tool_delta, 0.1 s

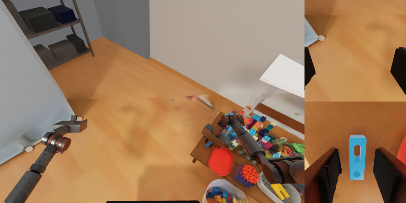R 385 937 439, 0 100 0, 61 1 -79, 33. L -461 766 504, -2 67 74, 100 1 1, 72. Base. Camera 1254, 0 75 66, 100 0 0

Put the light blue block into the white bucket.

R499501502500500500467 L500500500 B500500500
